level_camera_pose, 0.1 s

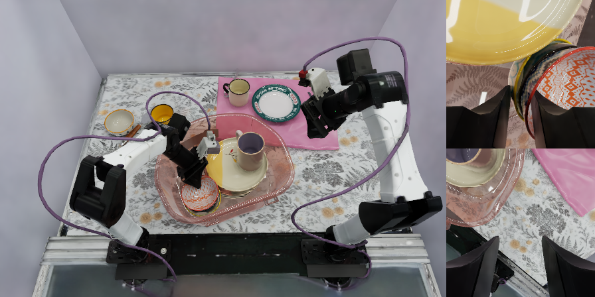R 240 656 456, -38 85 36, 72 3 70, 50. L -98 875 394, 61 78 -17, 28 -41 -87, 23. Camera 958, -2 86 51, 100 2 0
R560664364462585536572503570050 L475719349561578483528459413023

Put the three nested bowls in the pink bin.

L474720346557579479528457414000
